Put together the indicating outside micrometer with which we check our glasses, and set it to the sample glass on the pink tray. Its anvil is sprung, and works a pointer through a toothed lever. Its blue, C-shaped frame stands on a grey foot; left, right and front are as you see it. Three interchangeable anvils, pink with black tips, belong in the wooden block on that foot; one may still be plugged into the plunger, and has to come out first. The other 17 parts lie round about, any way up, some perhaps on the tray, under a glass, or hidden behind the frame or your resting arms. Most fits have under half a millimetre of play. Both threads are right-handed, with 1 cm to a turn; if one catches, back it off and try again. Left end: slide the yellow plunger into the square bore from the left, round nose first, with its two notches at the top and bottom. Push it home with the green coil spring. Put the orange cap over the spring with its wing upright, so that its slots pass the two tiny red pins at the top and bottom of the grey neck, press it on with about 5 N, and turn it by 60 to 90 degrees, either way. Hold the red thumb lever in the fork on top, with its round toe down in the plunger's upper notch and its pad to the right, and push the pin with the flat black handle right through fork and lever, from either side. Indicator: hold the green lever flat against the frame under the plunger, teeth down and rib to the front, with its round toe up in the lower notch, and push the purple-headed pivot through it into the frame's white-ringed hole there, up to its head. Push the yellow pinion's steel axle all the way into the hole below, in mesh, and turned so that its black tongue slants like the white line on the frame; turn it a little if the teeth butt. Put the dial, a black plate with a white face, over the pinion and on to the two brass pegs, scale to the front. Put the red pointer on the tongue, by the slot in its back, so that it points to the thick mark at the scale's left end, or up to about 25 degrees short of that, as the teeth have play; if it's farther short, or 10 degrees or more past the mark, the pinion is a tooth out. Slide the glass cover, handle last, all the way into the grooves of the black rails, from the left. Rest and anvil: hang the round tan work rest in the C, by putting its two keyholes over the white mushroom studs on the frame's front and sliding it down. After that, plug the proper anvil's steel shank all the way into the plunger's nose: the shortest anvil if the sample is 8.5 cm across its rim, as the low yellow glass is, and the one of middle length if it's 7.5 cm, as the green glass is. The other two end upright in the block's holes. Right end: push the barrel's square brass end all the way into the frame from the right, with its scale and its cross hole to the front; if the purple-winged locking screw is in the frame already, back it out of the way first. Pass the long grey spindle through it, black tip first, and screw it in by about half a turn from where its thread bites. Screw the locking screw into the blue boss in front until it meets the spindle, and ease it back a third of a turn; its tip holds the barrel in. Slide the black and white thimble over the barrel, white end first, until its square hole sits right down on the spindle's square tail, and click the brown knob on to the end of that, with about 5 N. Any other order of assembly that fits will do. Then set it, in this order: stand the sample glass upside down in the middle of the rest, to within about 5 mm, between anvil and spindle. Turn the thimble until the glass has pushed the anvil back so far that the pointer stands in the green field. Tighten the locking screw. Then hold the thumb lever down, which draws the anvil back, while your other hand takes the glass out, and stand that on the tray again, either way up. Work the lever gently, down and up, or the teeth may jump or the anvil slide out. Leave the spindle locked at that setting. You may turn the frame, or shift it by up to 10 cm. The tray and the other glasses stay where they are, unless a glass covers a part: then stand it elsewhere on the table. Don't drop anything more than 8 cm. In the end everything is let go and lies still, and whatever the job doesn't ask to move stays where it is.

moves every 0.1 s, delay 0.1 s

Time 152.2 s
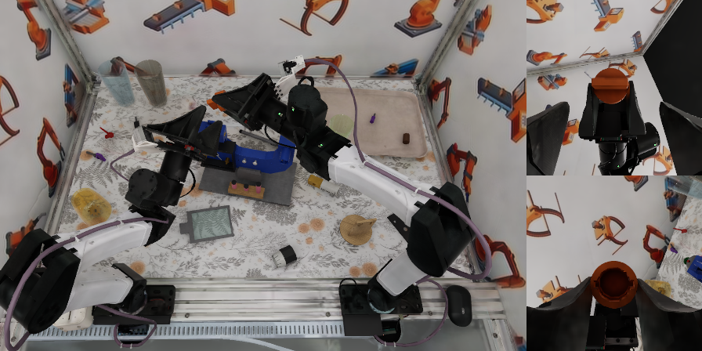C560 R483649381421501561524593530042 L477651373529461588474409468093

hold
L501497503501500500460
L502494505503500500460
L503495509502499500472
L502492511503499500495
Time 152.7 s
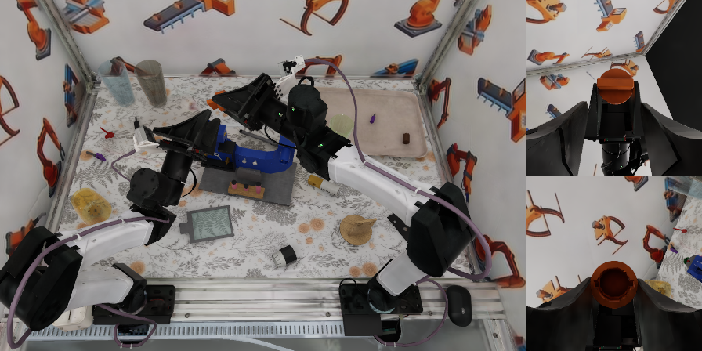C560 R483649381421501561524593530042 L478654374529463588475408470053

L501488510503498499500
L500481509505499498500
L500478508505499498500
L499478509505498498500
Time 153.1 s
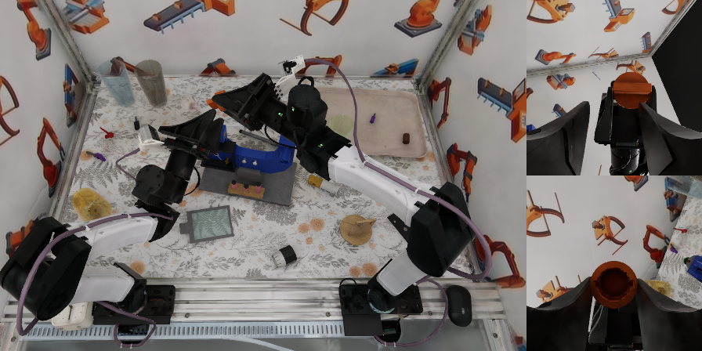C560 R483649381421501561524593530042 L479655376529465589476407471050

L500479510505498498500
L500482511505498498500
L498484508504498499500
L497483505504499499500
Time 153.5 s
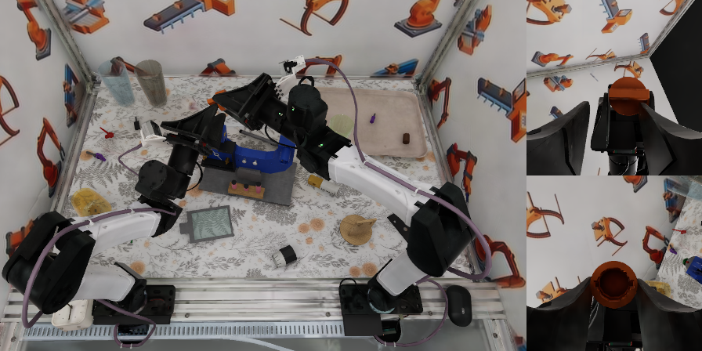C560 R484649382421501562524593529042 L481654379529464589476408470050

L497483503504499499500
L497483503504499499500
L497483503504499499500
L497483503504499499500
L498486502504499499500
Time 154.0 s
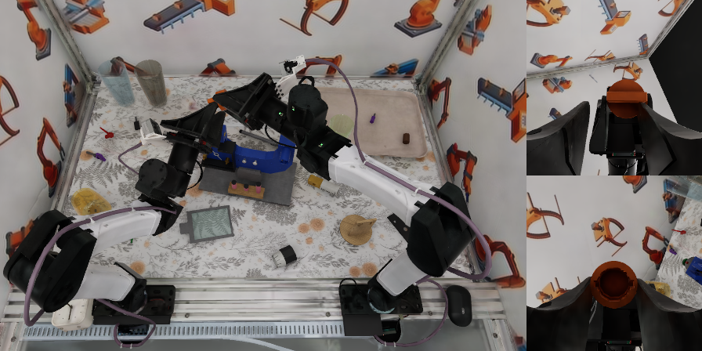C560 R484649382421501562524593529042 L480653379528463588475408469050

L498490502
R499502498 L498492502
R499502498 L498493502
R499503498 L498494501
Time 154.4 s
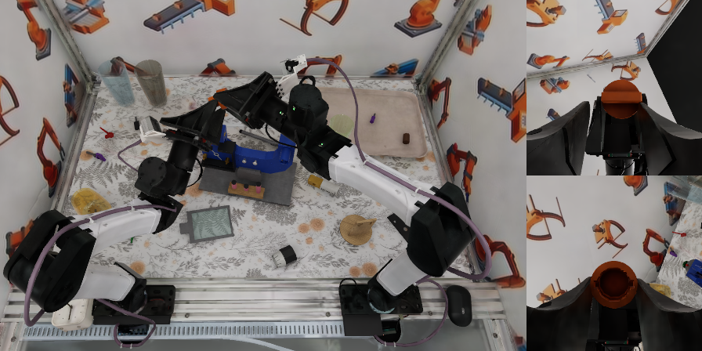C560 R484649382422500562524592530042 L480651379529461588475409468050

R499504498 L497495501
R499504497 L497495500
R499504497 L497495500
R499504497 L497496500
R499504498 L497496500
R498504498 L498496500
R498504498 L498497500
R498504498 L498497500
R498504498 L498497500
R498504498 L498496500
R498503498 L498496499
R498503498 L498496499
R498502498 L498497500
R498502498 L498497500
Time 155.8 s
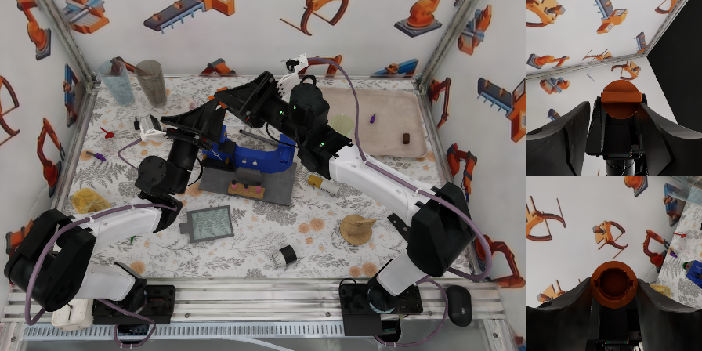C560 R484648382422500563524592530042 L481651380529461587476409467049

R498502498 L498497499
R499502498 L498497499
R499502498 L498497499
R499502498 L498497499
R499502498 L498497499
R499502498 L498497500
R499502498 L498497500
R499502498 L498497500
R499502498 L498497499500500499460
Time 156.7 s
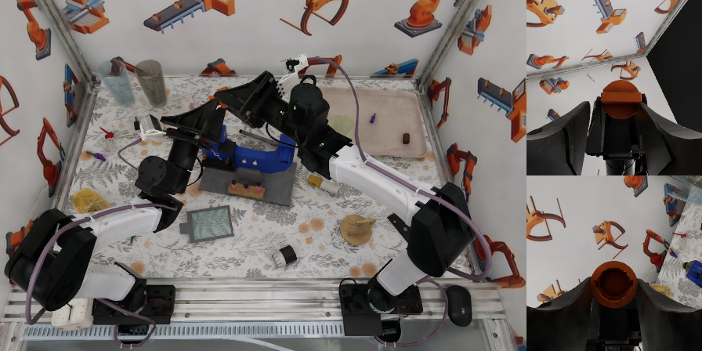C560 R484648382422500563524592530042 L481651380529461587476409467049

R499502498 L498497499500500499460
R499503499 L499499500500500500464
R500512503498502497490 L499496499501500499488
R500514504497502497490 L498496498501500499495
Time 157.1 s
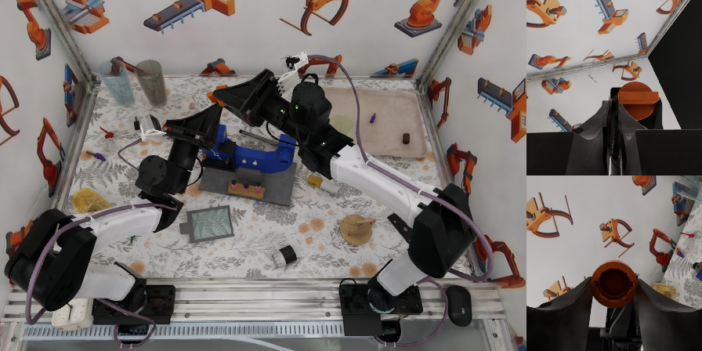C560 R484645381421497561521592532042 L481651380529462588476408468006

R500514504497502497490 L498496498501500499495
R500514504497502497490 L498496498501500499495
R500514504497502497490 L498496499
R500514504497502497490 L499496498
R500514504497502497490 L499496499
R500514504497502497490 L498496499
R500514504497502497490 L499496499
R500514504497502497490 L499496499
R500514504497502497490 L499496499
R500514504497502497490 L499496499
R500514504497502497490 L499497499
R500514504497502497490 L499497499
R501514504497502496490 L499497499
R501514504497502496490 L499497499
R501515505497502496490 L499498499
R501516505497502496490
R501516505497502496490
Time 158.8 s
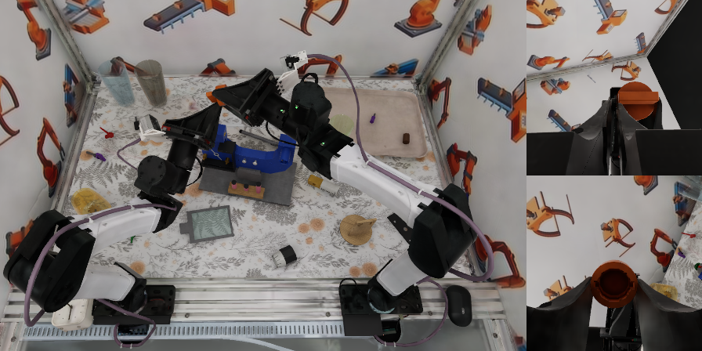C560 R484645381420496560520592533042 L480651380529461588476409467006

R501516505496502496490
R501516505497502496490 L500499500500500499540
R501516505497502496490 L500499500500500499540
R501516505497502497490 L501502501500500500540
R501514505497502497490 L504513504497500503526
R501515505497503497490 L503512504497500503523
